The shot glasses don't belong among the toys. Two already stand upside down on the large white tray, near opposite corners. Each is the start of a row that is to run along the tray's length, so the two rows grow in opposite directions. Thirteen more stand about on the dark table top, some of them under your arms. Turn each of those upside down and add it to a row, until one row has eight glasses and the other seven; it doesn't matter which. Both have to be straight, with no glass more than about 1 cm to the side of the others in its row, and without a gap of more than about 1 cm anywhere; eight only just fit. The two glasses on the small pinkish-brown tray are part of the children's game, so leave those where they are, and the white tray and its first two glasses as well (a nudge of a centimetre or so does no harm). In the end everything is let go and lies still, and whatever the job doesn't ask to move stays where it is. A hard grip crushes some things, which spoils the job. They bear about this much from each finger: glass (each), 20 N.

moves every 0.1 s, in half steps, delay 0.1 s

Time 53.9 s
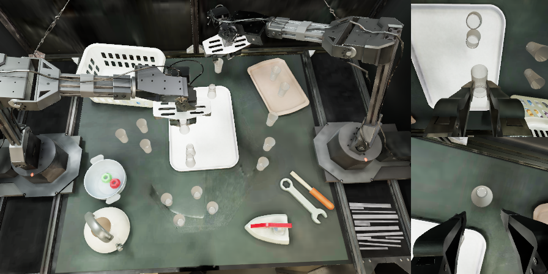C566 R513692409488595528595503531051 L483686343498599516400500492025

R496502506 L512520495
R496502504502502498500 L510520494
R494502504 L510520496
R494500506504504498500 L510518494
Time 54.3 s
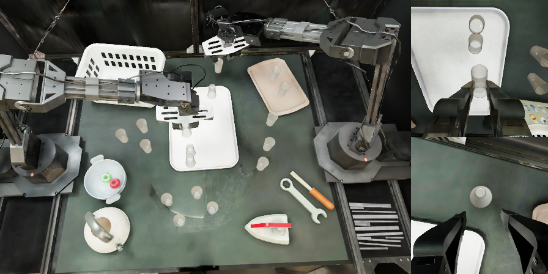C566 R513693409490596528595500531051 L484689342498599516400500492025

R494500506 L506514496
R494498504 L504510498
R494498504 L504506500
R494496506 L502506500
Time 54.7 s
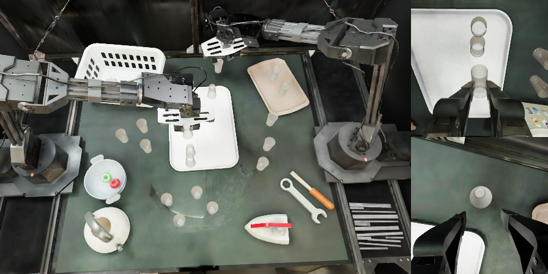C566 R513693409492595529595499530051 L485690341499599516400500492025

R494496506 L502504502
R496498504 L502504500
hold
hold
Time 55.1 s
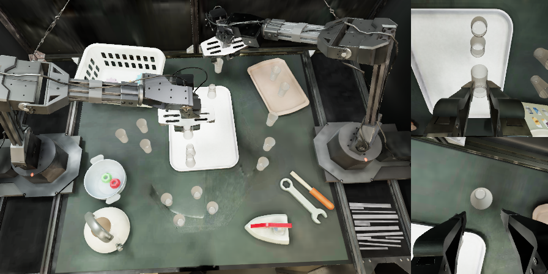C566 R512693409492595530596499529051 L485690341499599517400500492025

hold
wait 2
R500510502 L500526502
R498514504 L500550502
R500512504 L498548502
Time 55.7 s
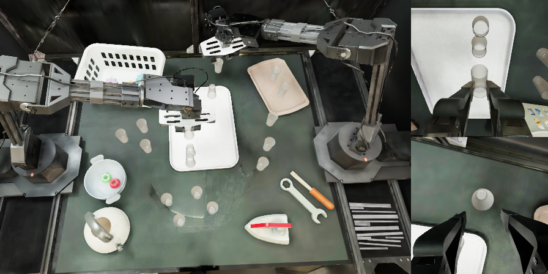C566 R512694410491595530596500529051 L486693341499599517400501493025

R502518504 L494540502
R500522506 L496538500
R500526510 L494534500
R501530512500500500500 L494524500
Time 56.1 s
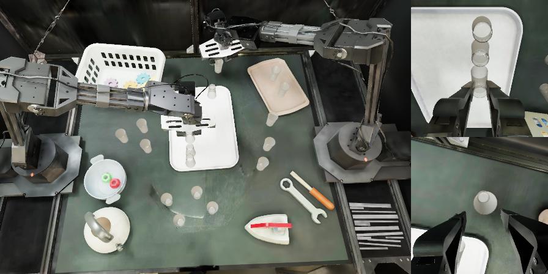C566 R511697410491595530595500530051 L486700341499599517400501493025

R504522510 L492514502
R506518510 L492508500
R508518510 L494508498
R508522510 L494506498
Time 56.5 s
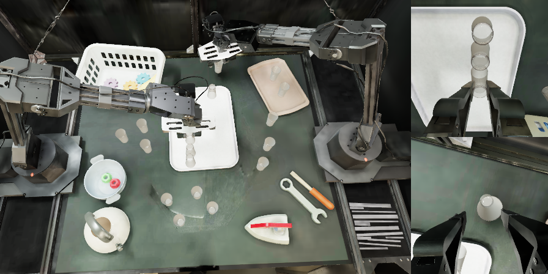C566 R509700411490595530595500531051 L486701341500599517400501492025

R510516510 L492506498
R510514510 L492506496
R509516512 L494506496
R509518512 L494506494
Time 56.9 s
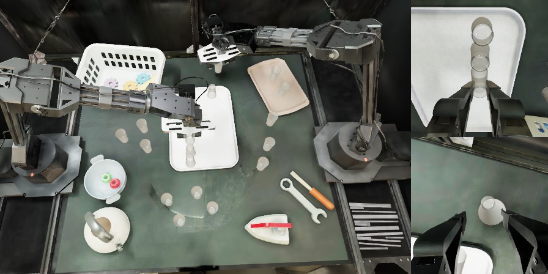C566 R509703411490595530595500531051 L486701341499599517400501492025

R510512510 L492508494
R512508511 L492506498
R512504511 L492506500
R510504508 L494504500
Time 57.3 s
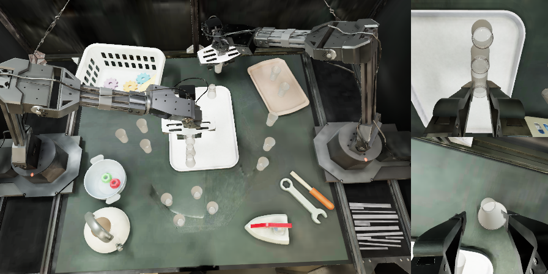C566 R509704412490595530595500531051 L486701340499599517400501492025

R512500511 L492506500
R512502509 L494504500
R510502508 L496502500
R506500504
R504502500
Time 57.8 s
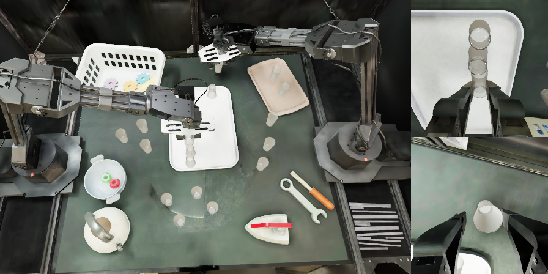C566 R510704413491595530595500530051 L486702340499599517400500492025

hold
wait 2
R500500498500500500495 L500500500500500500521
R500500498500500500495 L500500502502500500521
R500500498500500500490 L502500502502500500513
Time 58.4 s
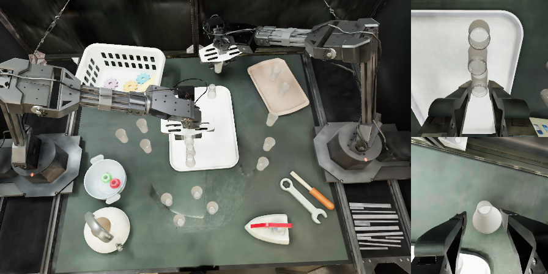C566 R510704413491595530595500530047 L485702340498599517400500492044

R502500500498500500490 L502500500
R500500498498498500490
R500500498500498500490
R500500502500498500490
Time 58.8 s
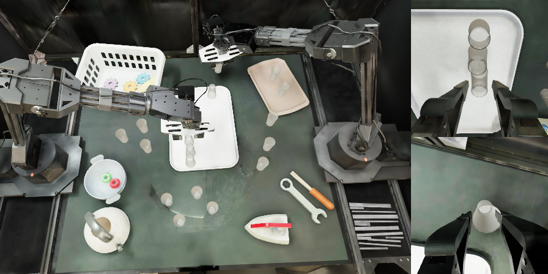C566 R510704413490595530595500530032 L485702340498598517400500492045

R500500500500500500490
R502500500500500500495
R500500500500500500495
R500486500498500506495 L500472500504504494500
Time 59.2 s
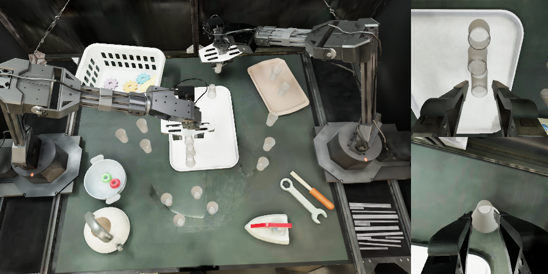C566 R510704413490595530595500530032 L485702340498598518400500492045

R498474498497500512505 L502444500510510490500
R498464496495502520500 L500416502521518483500
R494456496495502526500 L498404508527524479500
R492450492495502530500 L487404515527528477500
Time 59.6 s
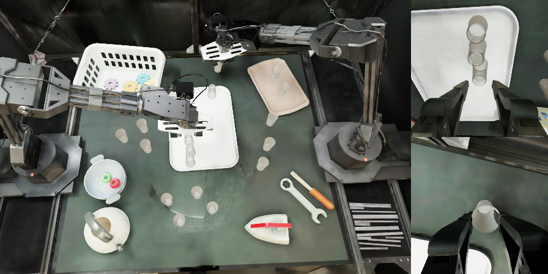C566 R510701412482595526595510530032 L485692341507596527400507502045

R493446488495504532500 L477406523527530477500
R489440483495504532500 L466410537525530477500
R489438481495502532500 L458414542525532477500
R487438477493502532500 L454416552525534477500
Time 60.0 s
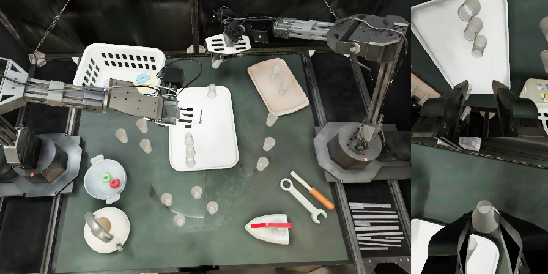C566 R508692409465591523592528528032 L481678345526589538404518522045

R487438475493502532500 L449420562525534479500
R485440471493504532500 L445426572523532479500
R483440467493504530500 L443430576521532479500
R482440465493502530500 L447432574519532479500
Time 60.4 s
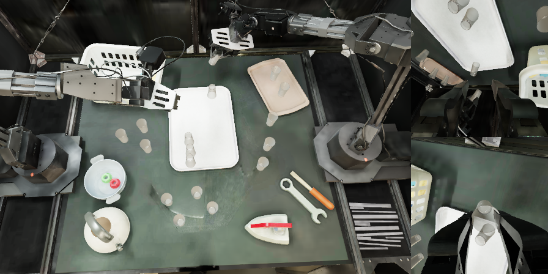C566 R506682405450584520586545525032 L472664356546579541415525546045

R484438465493502532500 L449436572517530479500
R482438463493502532500 L457448564515526479500
R482440465493504532500 L465458559513524481500
R482442463493504530500 L472468551511520482500
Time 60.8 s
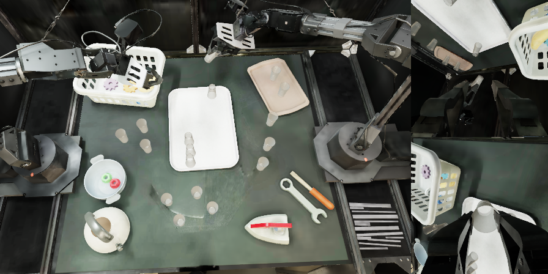C566 R503671399435574517576561521032 L464655366562569537429528565045

R482442461493502530500 L476472545509516482500
R482444461493502530500 L482478541507516480500
R480444461493500530500 L484480539507516480500
R480448461493500530500 L486484541505514480500
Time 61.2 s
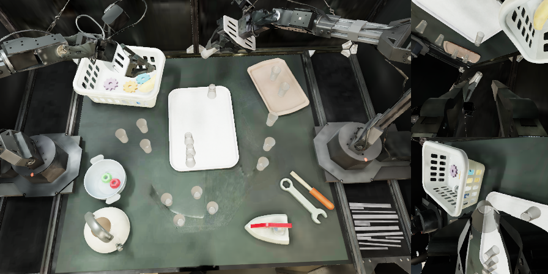C566 R501661394424562517564574517032 L461651373573560532443529577045

R482450463493500532500 L488484538505514478500
R483458467491500530500 L494492538505516476500
R483462469489502530500 L498498540507518474500
R487470473489502530500 L510500534509518468500
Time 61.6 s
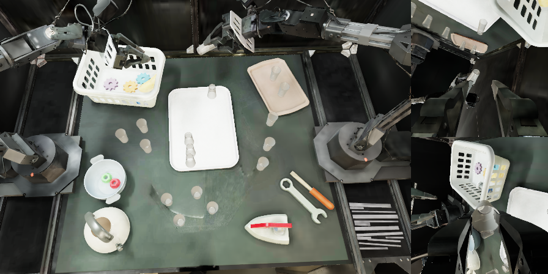C566 R499653390414548515550585514032 L459648378584548525458527587045

R487474477491500530500 L523498529510516464500
R489482479489500530500 L541498520512512462500
R491486484489502530500 L551498516514508463500
R493492488489502532500 L562500511518502463500
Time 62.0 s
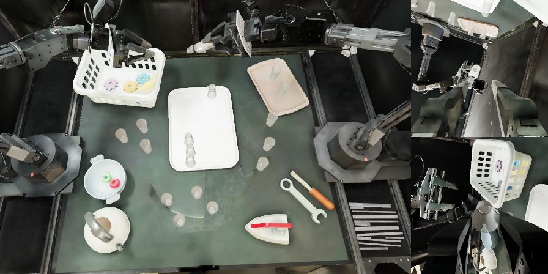C566 R498649387407533514535593511032 L465647382594527520473523594045

R496496492487502531500 L570500507520498463500
R496500496487500529500 L572500507520494463500
R498508502487502527500 L564500509520494465500
R498510502491502520500 L540500510511494476500
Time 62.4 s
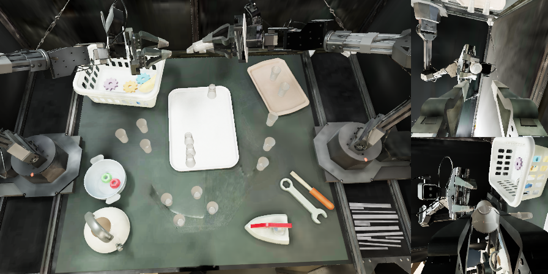C566 R497647386402516514517598506032 L478647382597503523477512597045

R494510500491502520500 L532498509515498479500
R494508500491500522500 L532496509521502477500
R494510498493500516500 L526494507517502481500
R490510498496500510500 L524490509511502484500
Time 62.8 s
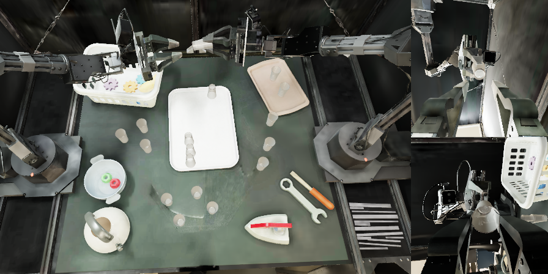C566 R497647386401505514505600502032 L483648383597491521479505598045

R484508497496500506500 L524490511508502490500
R480508493 L524490511508500492500
R478508489500496504500 L522492511506500492500
R478504489 L520490509506500492500
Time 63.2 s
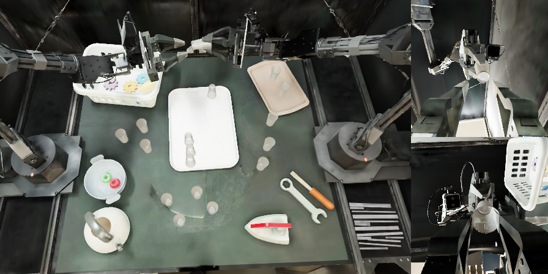C566 R496648386401504515504600500032 L487648383597487519481502598045

R478498491502498506500 L518490509506502494500
R476496489500498506500 L518490509506502494500
R478496489500496506500 L514492509504500494500
R484498491 L510494506
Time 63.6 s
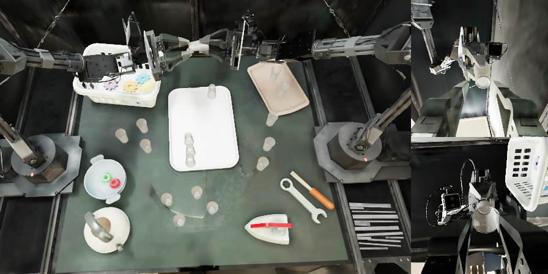C566 R494649386401502516502600499032 L489648384597485517483501598045

R488496493 L506492504
R488496493 L502492506
R488494493 L500488508
R490496494 L500490508
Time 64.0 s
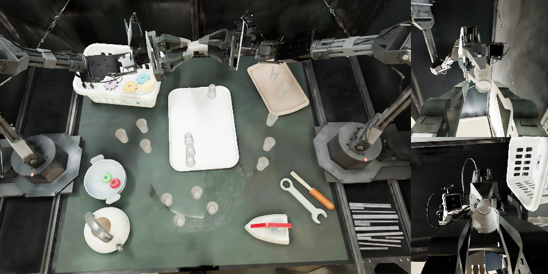C566 R493649386401501515501600499032 L490648384597484517483500598045

R492498494 L500494506
R494498496 L500496504
R496500498
hold
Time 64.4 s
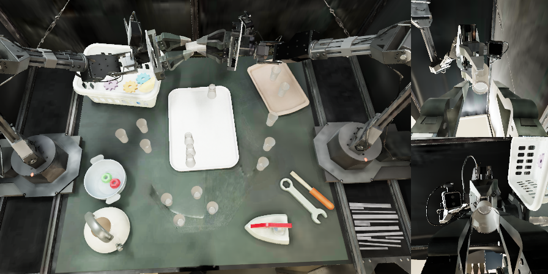C566 R492648385401500514500600500032 L490647385597483518482500598045

hold
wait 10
L500500502500500500495
L500500500500500500495
L500500500500500500490
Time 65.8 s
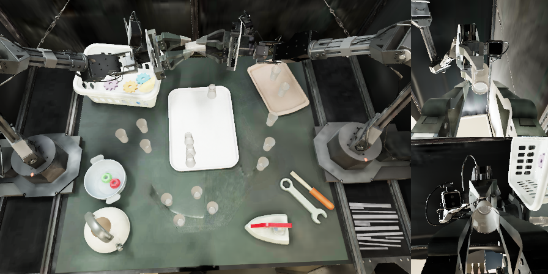C566 R492648385401500514500600500032 L490647385597483518482500598041

L500500500500500500490
L500500500500500500490
L500502500500500500490
L500502500500500500490
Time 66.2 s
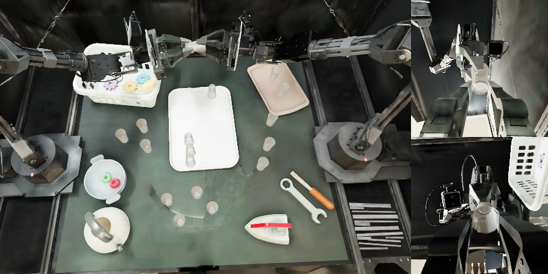C566 R492648385401500514500600500032 L490647385597483518482500598026

L500502500500500500490
L500500500502500500490
L500500500500500500495
L500500498500500500495
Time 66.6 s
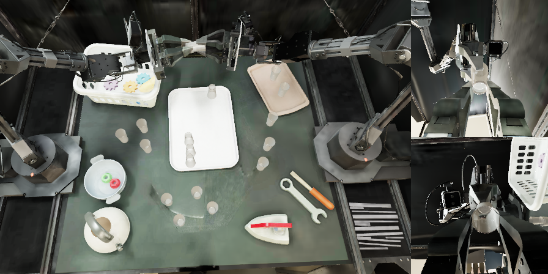C566 R492648385401500514500600500032 L490647385597482518482500598025

L500500498500500500495
L500500498500500500505
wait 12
R502500498500500498521 L500502500
R502498500500500498521
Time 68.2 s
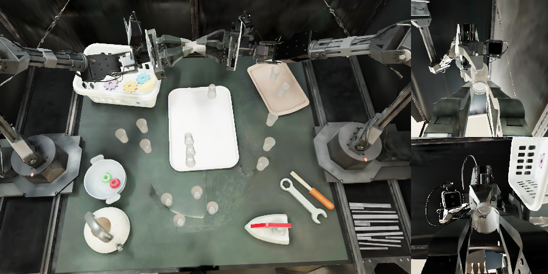C566 R492648385401500514500600500039 L490647385597482518482500598025

R518500503500500496513 L474502497494498504500
R536496506502500494500 L450502494490494508500
R540500508505500482500 L442496495481490515500
R534506508505500474500 L446496506473488523500
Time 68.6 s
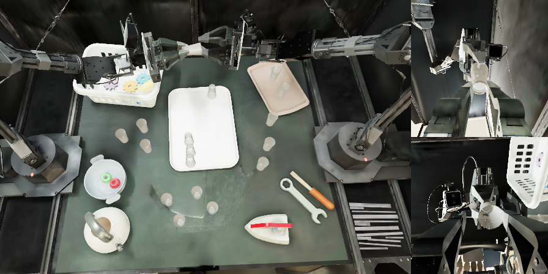C566 R495648385401504513505600501052 L485648382597488520480505598025

R530508499507500468500 L444498508469492529500
R532504495509500468500 L438500505469496531500
R540500494511500468500 L428502509472498535500
R544500490513500469500 L424502509476500537500
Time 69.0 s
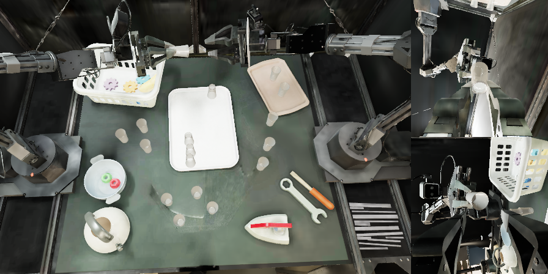C566 R501649383403523512523597504052 L476648381597511521477523595025

R553500486513500469500 L426502509480496537500
R559504481511500466500 L429496513484490537500
R567510473511500466500 L442500507486484535500
R572514467511500466500 L450502508487478533500
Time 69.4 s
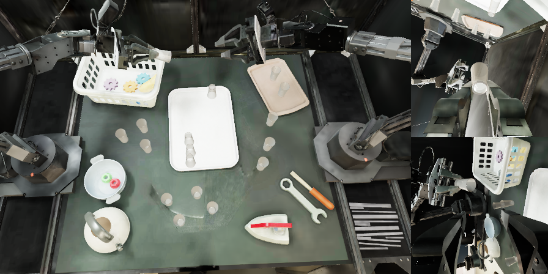C566 R510647379409539512540591509052 L464649380591536520468533589025

R572516461513498467500 L466508502489474532500
R570518457511498466500 L480512497491474530500
R548518466509496476500 L494504498499484520500
R544524462509496476500 L500504500501484516500
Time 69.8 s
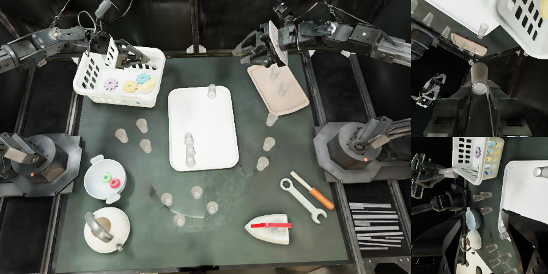C566 R522647372416552514554583515052 L459654377580554526450535579025

R552530458507498474500 L502508500499480514500
R542526464505498478500 L504502500502484510500
R542530462507498478500 L508500500504486510500
R546540456505498474500 L508504498499482512500
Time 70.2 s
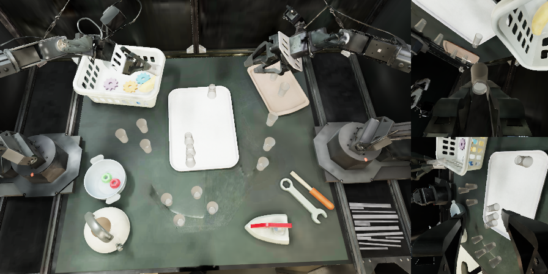C566 R529650365423562516564575517052 L459657375571563531439534571025

R536536462505498480500 L510498502504486508500
R536540460507498478500 L514504499504486508500
R540548458507498474500 L516510499500482510500
R532542463505496478500 L518508499502488508500
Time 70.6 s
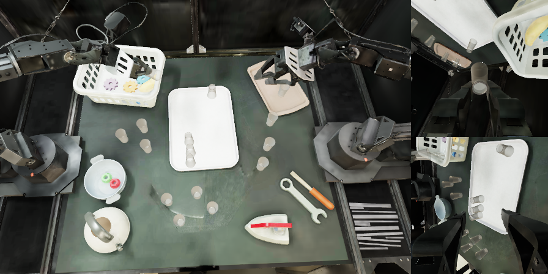C566 R537655357431570517572566519052 L460660372563569537428533561025

R532548463507496478500 L522510493499486512500
R534554457507500474500 L529516487495480512500
R526546461505498478500 L527514489498484510500
R524550459507494476500 L533518485497482512500
